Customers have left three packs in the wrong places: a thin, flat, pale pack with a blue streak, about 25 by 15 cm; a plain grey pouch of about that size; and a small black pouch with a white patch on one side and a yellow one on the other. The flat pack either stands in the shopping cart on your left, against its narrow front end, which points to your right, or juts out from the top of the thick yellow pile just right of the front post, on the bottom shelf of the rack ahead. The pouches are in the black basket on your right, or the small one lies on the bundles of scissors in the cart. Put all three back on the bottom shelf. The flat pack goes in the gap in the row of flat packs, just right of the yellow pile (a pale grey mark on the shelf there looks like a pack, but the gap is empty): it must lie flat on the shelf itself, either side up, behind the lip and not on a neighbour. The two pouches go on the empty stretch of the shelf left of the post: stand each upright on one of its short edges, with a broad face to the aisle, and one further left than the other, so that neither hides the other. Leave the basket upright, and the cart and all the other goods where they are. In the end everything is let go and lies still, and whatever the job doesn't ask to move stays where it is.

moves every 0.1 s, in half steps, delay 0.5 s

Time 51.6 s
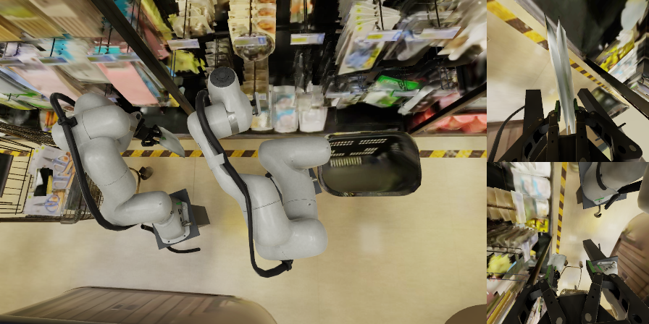C578 R457756340489599498522500403075e510715235 L352857355550586491565469569031e359697320

L510522554497468477490
L515522551494468478490
L517520549492470476490
Re490504499 L515518551491472475490
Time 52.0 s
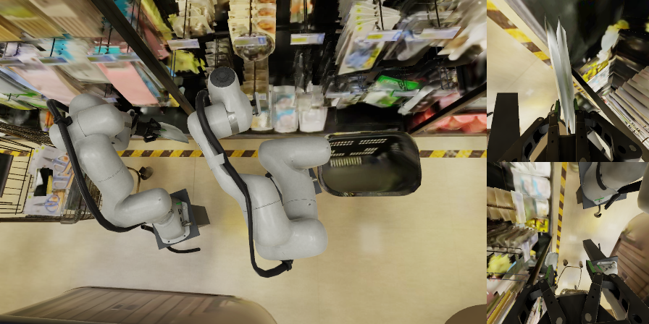C578 R457756340489599498522500403075e510715235 L352860368564576509538459583031e350705323

Re490504499 L518516548488476472490
L522514543487478471490
L521510536485484469490
L522508529484490468490
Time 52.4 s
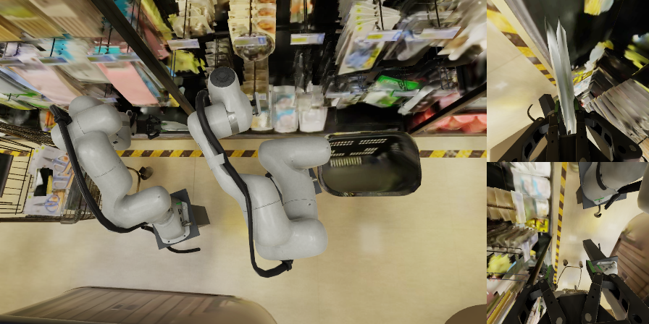C578 R457756340489599498522500403075e510715235 L353865378571567521511460591031e344714326

L515506522481500465490
L509506520479506467490
L508510521483504478490
L512512522486502489490
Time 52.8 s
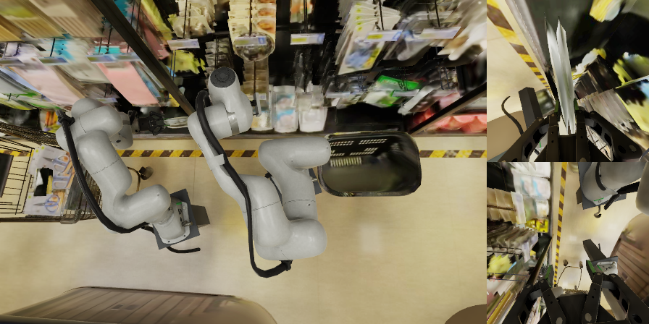C578 R457756340489599498522500403075e509716235 L355869387579555527488470595031e339726328

L520510522489502495490
L520508519491502495490
L512506511496500496490
L510504507496500496490
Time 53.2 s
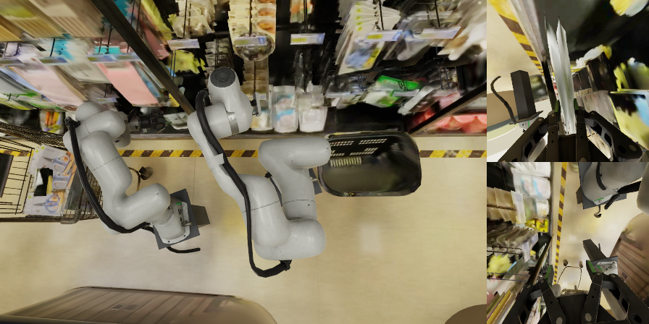C578 R457756340489599498522500403075e509716235 L356872391589542520484487598031e335739330

L513500510496502496490
L514504511496502496490
L516504510494502497490
L513502507
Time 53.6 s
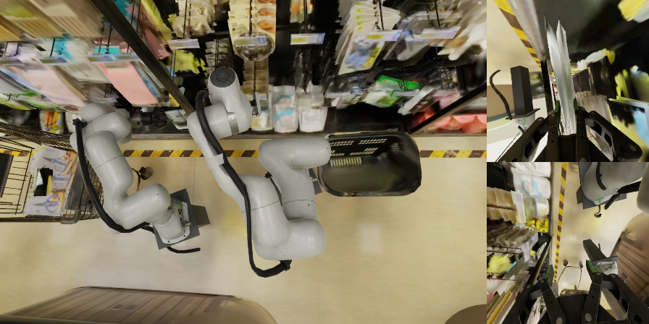C578 R457756340489599498522500403075e509716235 L358875394589542517484494598031e336745331

L512502508496500499490
Re490504499 L510502504
Re490504499 L510502501
L511502500
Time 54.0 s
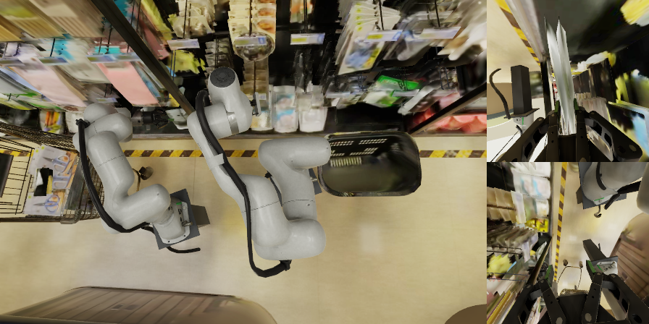C578 R457756340489599498522500403075e509716235 L358876396589542516484498599031e336748331

L511502500
L508502500
hold
hold
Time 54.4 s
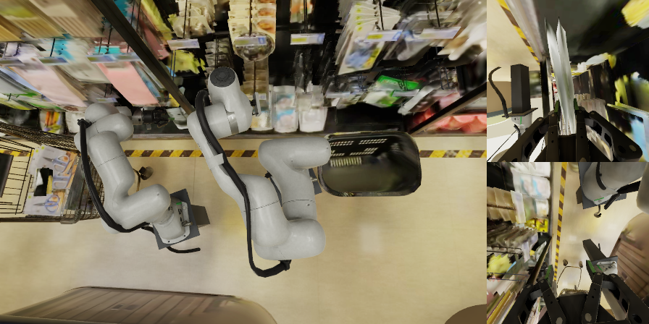C578 R457756340489599497522500403075e509716235 L358876397589543515483500599031e337749332

hold
hold
hold
L500498500500500497540
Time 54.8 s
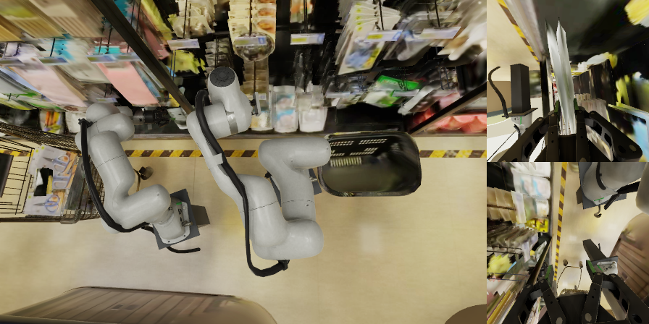C578 R457756341489599498522500403075e508716235 L360877397589542515484500599031e337749332

L500498500500500497540
L487496499500500500540
L474498498500500500540
L455490490500500500537
L443484481499502499528
L436504494502494513519
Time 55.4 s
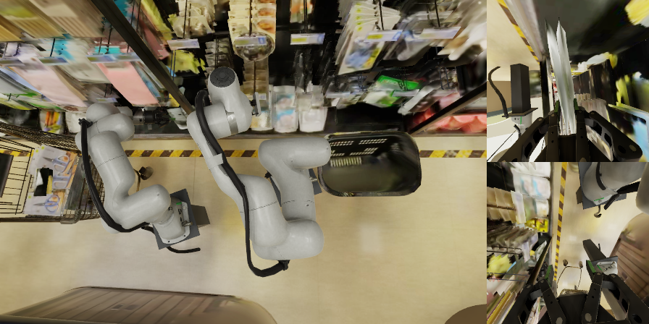C578 R457756340489599497522500403075e508716235 L360877397590541515484500599036e337749332

L441526513505486527509
L473526513505488521500
L493512502503484517500
L487510499508476521500
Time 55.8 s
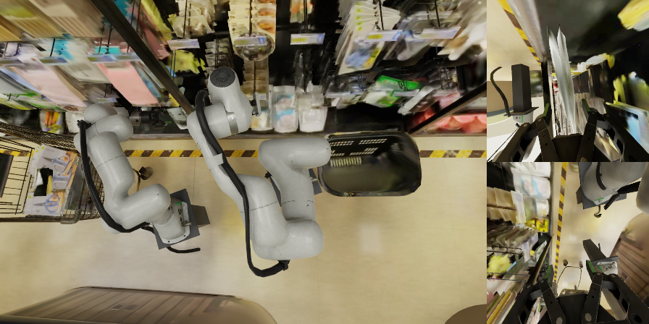C578 R457756340489599498522500403075e508716235 L351875395590542515484500599079e335749331

L496480469506474525500
L512448450503478525500
L518420435498492523500
L525412427493504521500
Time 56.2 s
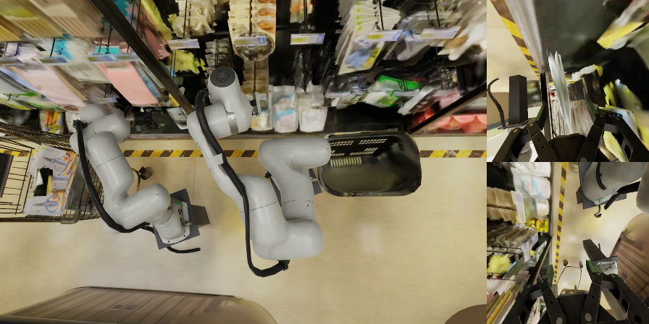C578 R457756340489599498522500403075e508716235 L343880398581554525475494596088e335742330

L530412429489514517500
L531412427488518516500
L534412427488522513500
L534414427488524513500
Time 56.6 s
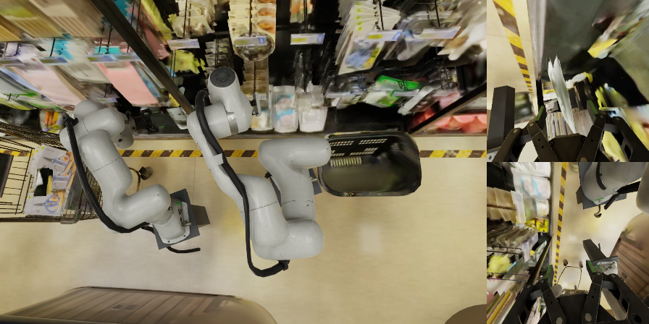C578 R457756340489599498522500403075e508716235 L342874391567565537463486592088e339726328

L531414424487526510500
L525412424487526507500
L514410425487526505500
L507406426487528505500
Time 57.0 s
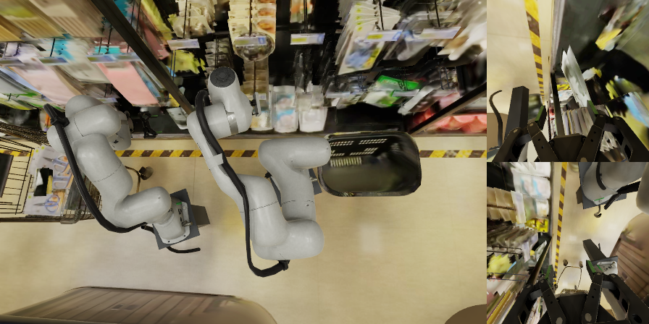C578 R457756340489599498522500403075e508716235 L349853375560576524477488596088e351700319

L497400442489526506500
L490394452489526509500
L477392469489522512500
L467392482488518513500
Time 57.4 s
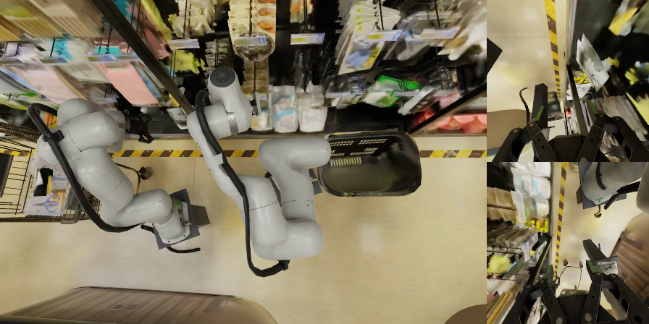C578 R457756340489599498522500403075e508716235 L354835360559581506496495600088e359684304

L452400490490508513500
L440406490490502516500
L427416483492492514500
L419422481490484513500
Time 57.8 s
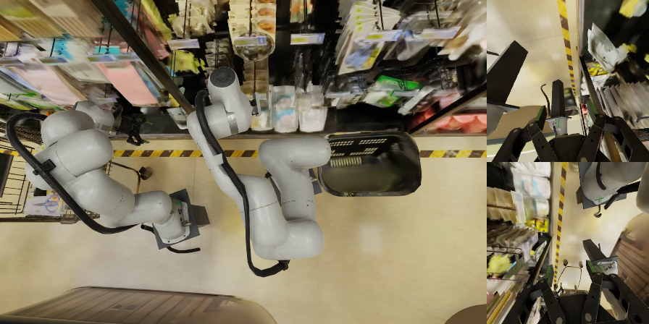C578 R457756340489599498522500403075e508716235 L352812350554584490515502599088e363674287

L410432478489480512500
L410436478487478510500
L422446481489480509500
L430458480490482507500
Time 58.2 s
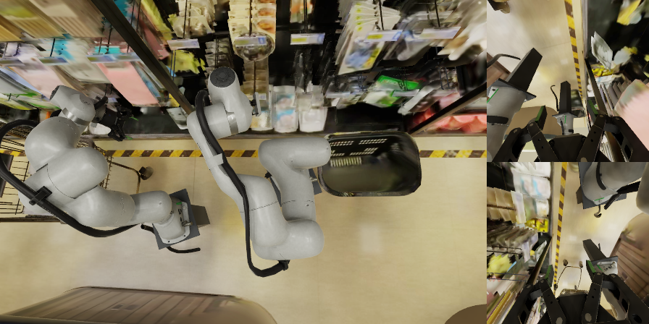C578 R457756340489599498522500403075e508716235 L340792349545588484515510598088e364670274

L439468483490482507500
L439470483490482507500
L437470482492484509500
L437470482492484509500
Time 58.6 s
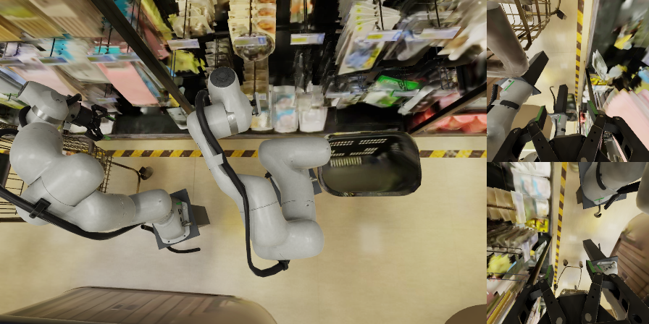C578 R457756340489599498522500403075e508716235 L322778344542590485498517599088e363669270

L440472482490482507500
L439474480490482507500
L437476482490482507500
L436476480490480507500
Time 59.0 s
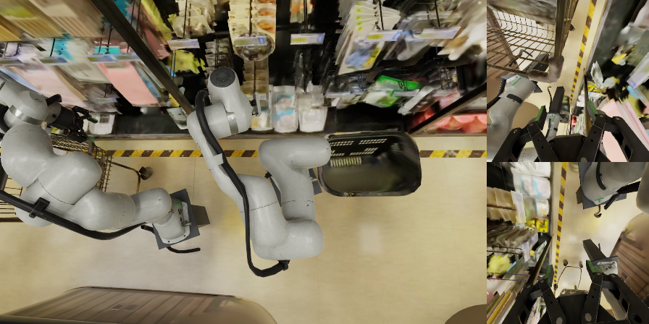C578 R457756340489599498522500403075e508716235 L309772341539591486484522596088e361670270

L436480480490480507500
L436482477490482507500
L436484477490482507500
L434486476490480507500
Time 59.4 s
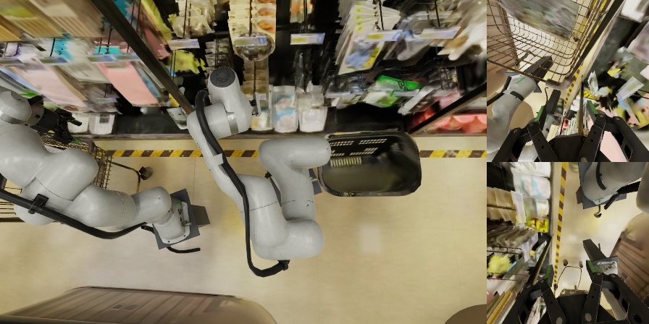C578 R457756340489599498522500403075e508716235 L298767338537592486471526592088e359670272

L434492476490480507500
L434494476487480507500
L433500477487480507500
L432504476487480507500
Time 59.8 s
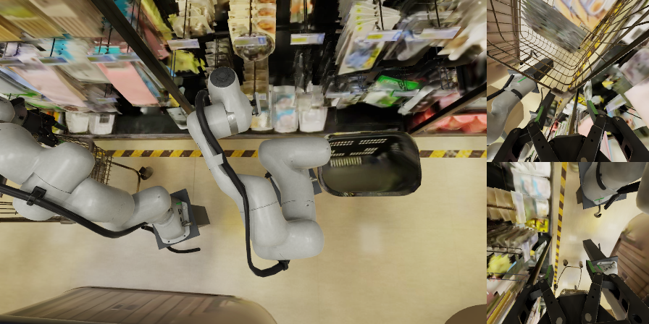C578 R457756340489599498522500403075e508716235 L283762333534593485454530584088e355672277

L436506475490480507500
L437510476490480507500
L436514477487478507500
L437518479487480507500
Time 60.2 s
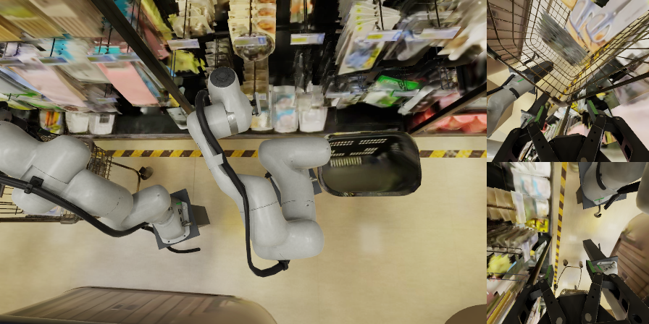C578 R457756340489599498522500403075e508716235 L271761328532593484442533575088e351674281

L437518479490482507500e458530518
L440518476490480507500e458528512
L437520473490480507500
L439526477487482507500
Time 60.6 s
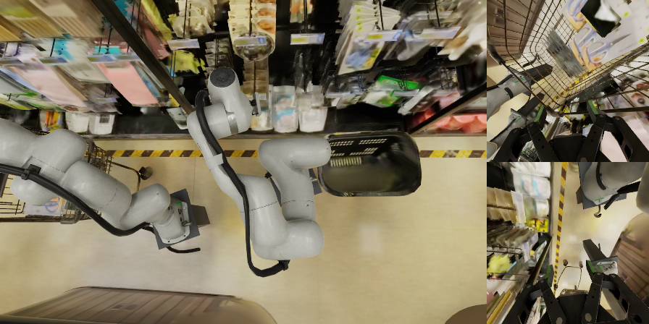C578 R457756340489599498522500403075e508716235 L258763323529594481429534562088e345679287

L442528480489482509500
L441528474490482507500
L441528474492482509500
L443532476492482509500
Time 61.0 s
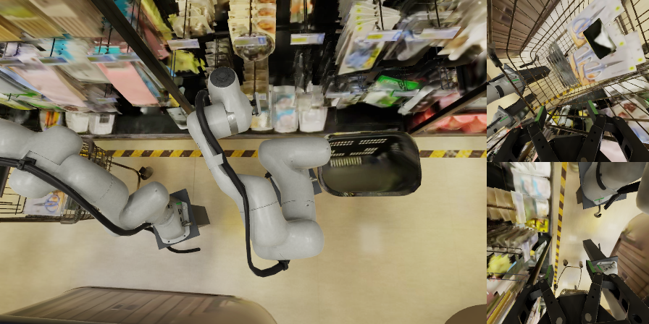C578 R457756340489599498522500403075e508716235 L243768316527594478418534546088e336686293

L444534477492482509500
L444536474492482509500
L444538474490484510500
L447538477492484509500
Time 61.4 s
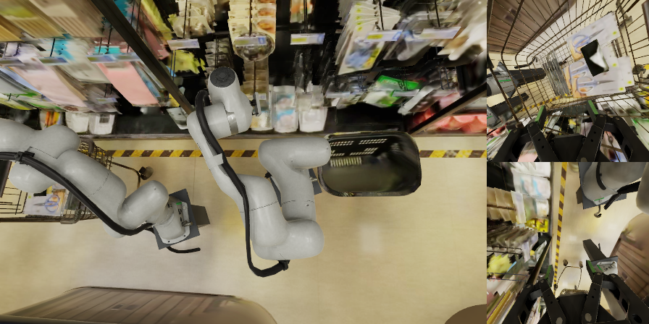C578 R457756340489599498522500403075e508716235 L231774312525593474411532532088e327694296

L451542478492484509500
L451546476493484510500
L456548477493486510500
L459550480495488509500
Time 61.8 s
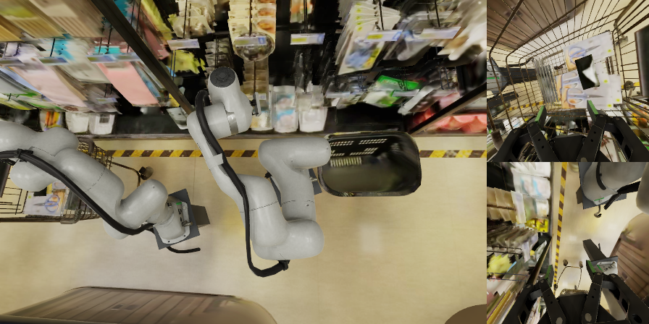C578 R457756340489599498522500403075e508716235 L220782306522593471406528518088e320703298

L461554480496488507500
L470544485497490506500
L481538491497494503500
L489534497497496503500
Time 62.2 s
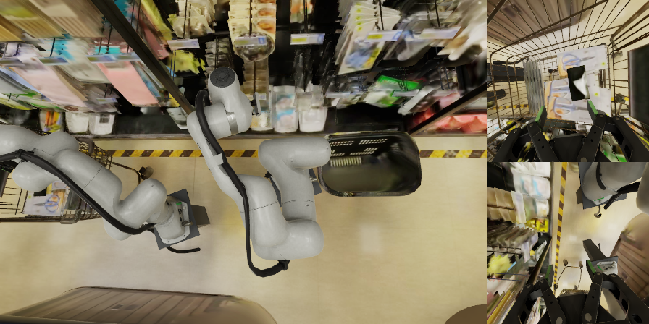C578 R457756340489599498522500403075e508716235 L210792302519593468403522505088e313713298

L493540496
L493538496
L497520497
L497514500
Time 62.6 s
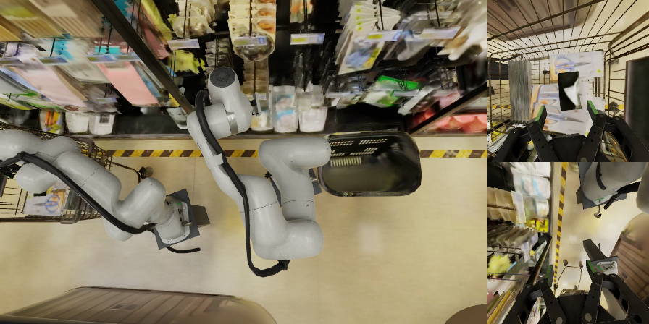C578 R457756340489599498522500403075e508716235 L205801298518593467402518499088e308721297

L500516500
L499520499
L499516499
L500512500
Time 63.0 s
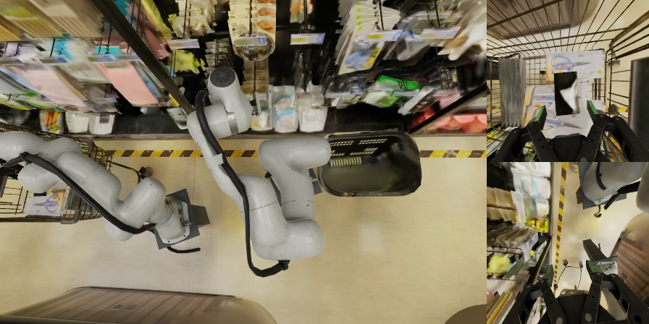C578 R457756340489599498522500403075e508716235 L204808298518592466402518498088e307724298

L500514500
L500516500
L499514499
L499506499
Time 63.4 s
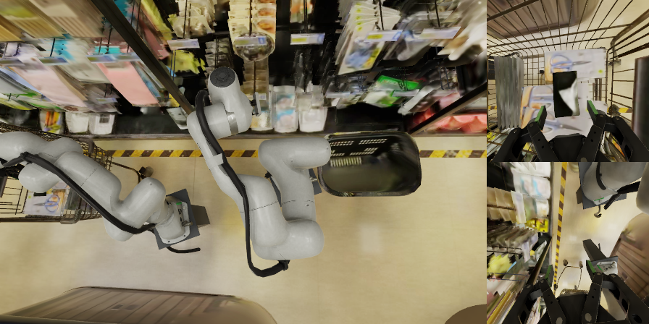C578 R457756340489599498522500403075e508716235 L204811298518592466402518498088e307725298

hold
hold
hold
L506520494500502503500
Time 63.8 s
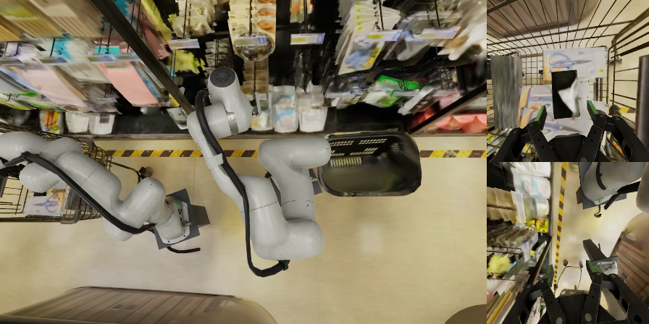C578 R457756340489599498522500403075e508716235 L204813298518592466402518498088e307725298

L511538488499504504500
L514546488497506503500
L510536490
L503526489
L501526487499500501500
L501528493
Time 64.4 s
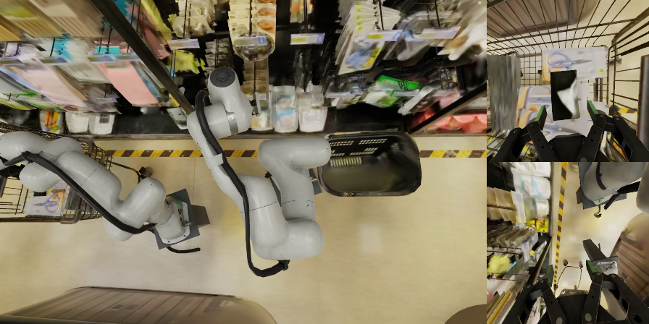C578 R457756340489599498522500403075e508716235 L205816298516593466401517498088e307725299

L503524497
L501516499
L500512497
L500514497
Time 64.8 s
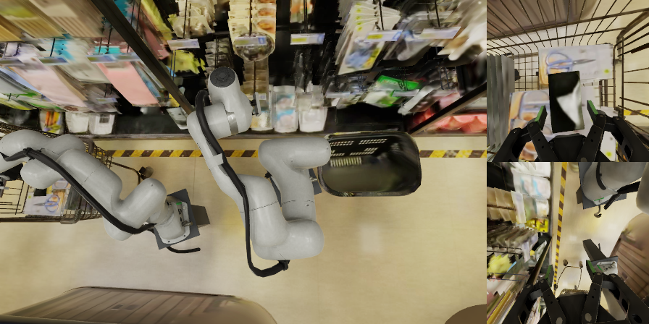C578 R457756340489599498522500403075e508716235 L207823296515592465401516500088e309724301

L501518496
L500514497
L500510497
L499510499
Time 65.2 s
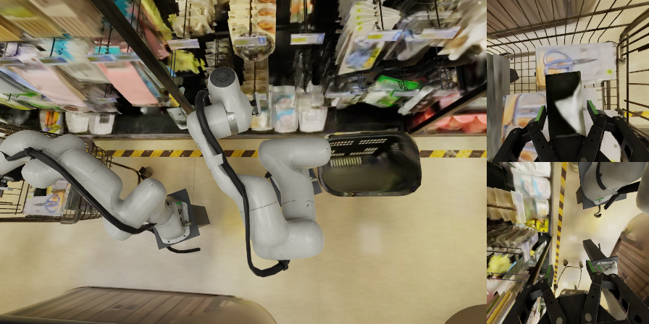C578 R457756340489599498522500403075e508716235 L207827295514592464401516500088e309726302

L499508499
L499504499
hold
hold
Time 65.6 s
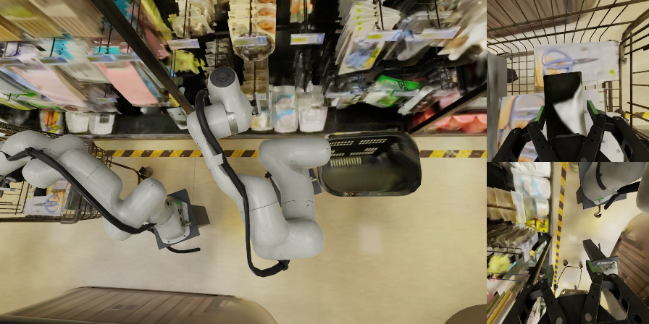C578 R457756340489599498522500403075e508716235 L207830294514592464401515500088e309727302

hold
L500500500500500500460
L500500500500500500460
L500492500500500500460
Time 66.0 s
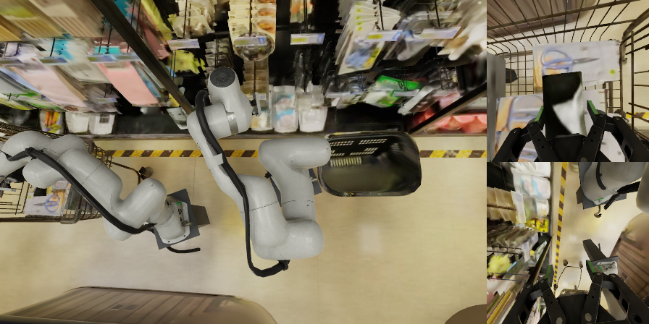C578 R457756340489599498522500403075e508716235 L207831294514592464401515500088e308727302

L500484500500500500460
L501452499500500500460
L503426497500500500460
L503402497
L503398497
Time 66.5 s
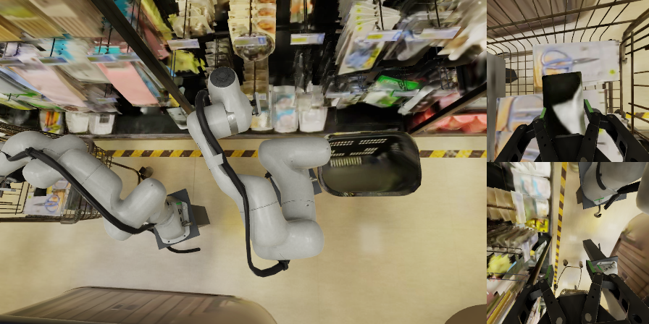C578 R457756340489599498522500403075e508716235 L207831294514592464401515500076e309726301

L503400497
L501398499
L501442499
L503486497
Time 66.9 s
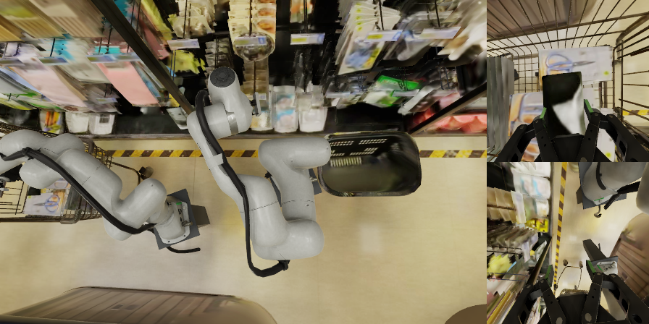C578 R457756340489599498522500403075e508716235 L207817294514593465401515500076e311720300

L500514497
L499504499
L500494500
hold
